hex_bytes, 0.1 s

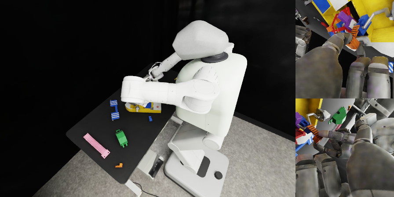R -41 790 782, -9 60 -80, 94 -22 -27, 92, tips -62 -46 199, -62 -158 197, -24 -79 96, -4 -83 91, 16 -88 80. L -96 833 758, 21 85 49, -97 25 0, 18, tips -42 81 195, -42 107 195, -25 76 100, -5 79 94, 14 83 85. Camera 935, 0 74 67, 100 0 0

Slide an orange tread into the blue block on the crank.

8008008008008008000008008008008008008008008008008008008008008008008078058078047E1800FFF800800800800800800800800800800800800800800800
